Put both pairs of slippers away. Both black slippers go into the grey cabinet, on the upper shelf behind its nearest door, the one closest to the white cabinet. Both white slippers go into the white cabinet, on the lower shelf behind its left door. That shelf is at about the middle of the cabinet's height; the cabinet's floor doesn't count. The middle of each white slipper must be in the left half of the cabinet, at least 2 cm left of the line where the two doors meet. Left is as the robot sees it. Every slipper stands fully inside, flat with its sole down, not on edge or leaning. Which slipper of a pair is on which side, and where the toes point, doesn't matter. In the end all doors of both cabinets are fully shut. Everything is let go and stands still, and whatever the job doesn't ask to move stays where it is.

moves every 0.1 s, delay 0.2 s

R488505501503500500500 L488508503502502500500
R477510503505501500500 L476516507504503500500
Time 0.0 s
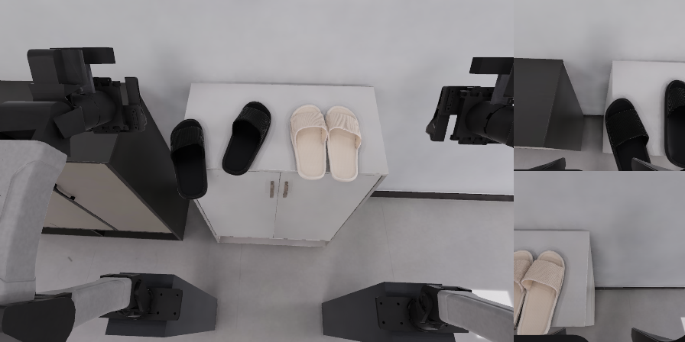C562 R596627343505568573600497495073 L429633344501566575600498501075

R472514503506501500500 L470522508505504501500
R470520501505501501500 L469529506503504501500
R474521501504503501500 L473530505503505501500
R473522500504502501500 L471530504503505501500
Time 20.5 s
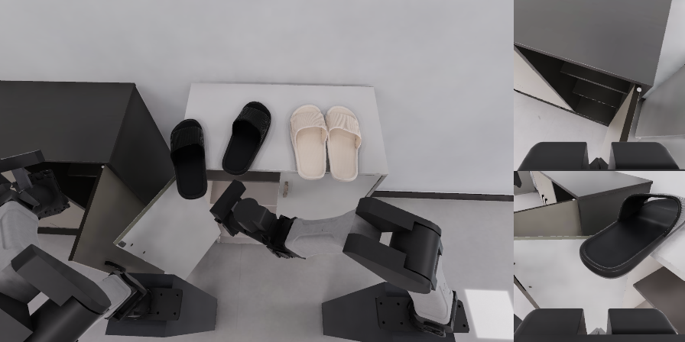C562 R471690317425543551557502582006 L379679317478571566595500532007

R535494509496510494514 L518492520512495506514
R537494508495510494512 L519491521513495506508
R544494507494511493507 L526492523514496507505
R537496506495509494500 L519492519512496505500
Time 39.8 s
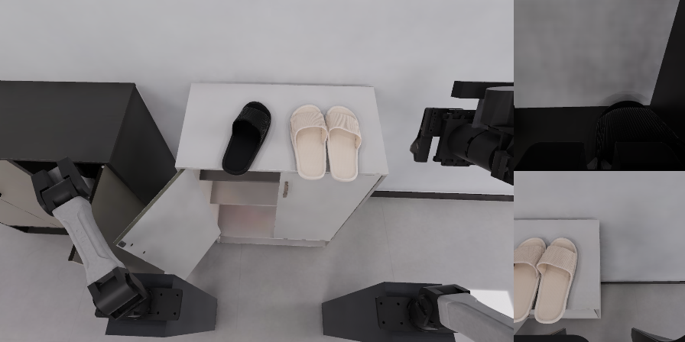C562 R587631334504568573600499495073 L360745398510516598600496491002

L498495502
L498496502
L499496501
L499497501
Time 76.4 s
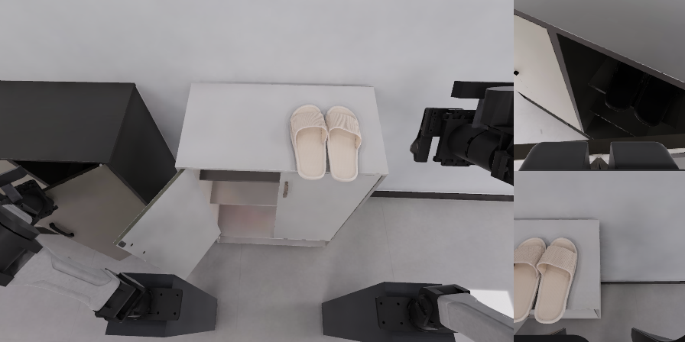C562 R587631334504568573600499495073 L349705328467561572589494545000

L481484547513514510500
L485485546512514509500
L489489541511513508500
L491491536510511507500
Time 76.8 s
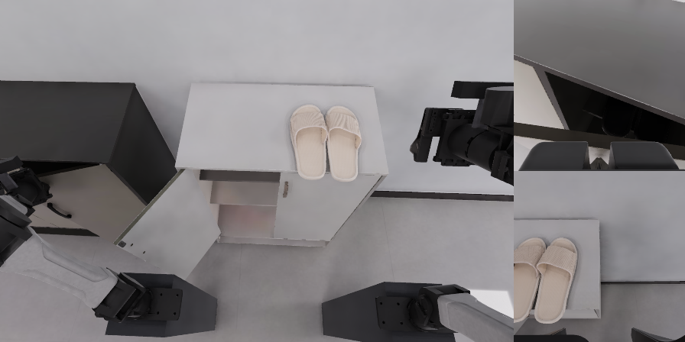C562 R587631334504568573600499495073 L342705340473552581593494535000

L495492529507508506500
L497492523505505504500
L499492521504504503500
L500493521504503503500
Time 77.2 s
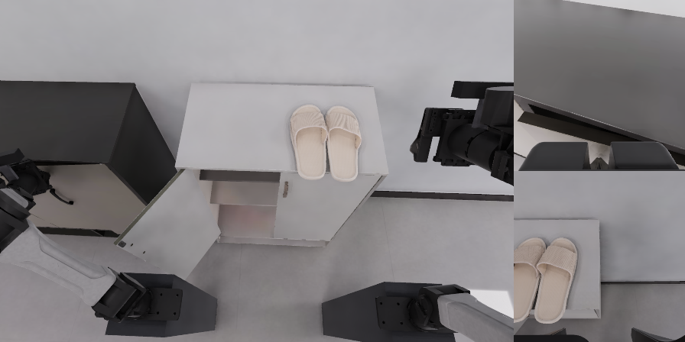C562 R587631334504568573600499495073 L339705349478546586596495527000

L500493517503503503500
L500493513503502502500
L500493511503502502500
L500493511503502502500
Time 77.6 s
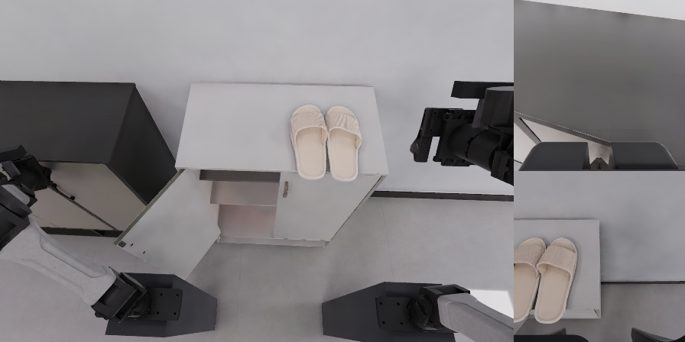C562 R587631334504568573600499495073 L339705352479545587597496525000

L505491497500503501500
L510488483497504500500
L513488477496504499500
L524474466490507495500
L531463458484509492500
L523445464481510495500
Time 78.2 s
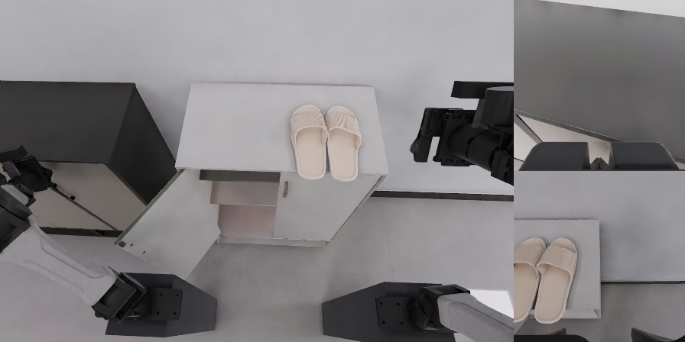C562 R587631334504568573600499495073 L341703350482548586597496523000

L511432475481511499500
L506448484486509500500
L510474482489505498500
L519502479490503493500
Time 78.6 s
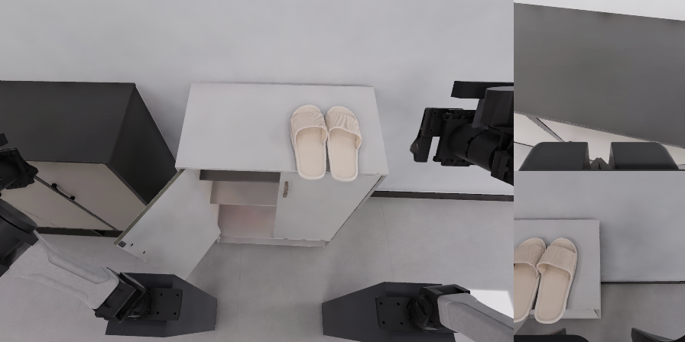C562 R587631334504568573600499495073 L342684343488558580599500515000

L519513481492501492500
L512507487495501495500
L507503491497500498500
L505502492
